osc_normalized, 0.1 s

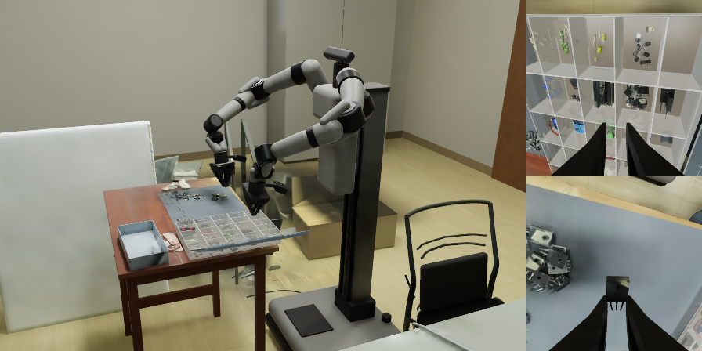R 404 -162 83, -6 21 -98, -27 94 22, 14. L 399 184 106, 4 -25 -97, -1 97 -25, 16. Camera 911 1702 823, -32 -88 -34, -94 34 0

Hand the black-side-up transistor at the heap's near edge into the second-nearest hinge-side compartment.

[0.001, 0.064, 0.018, 0.043, 0.042, -0.078, 0.80, -0.015, -0.077, 0.032, -0.102, 0.003, 0.016, 0.64]
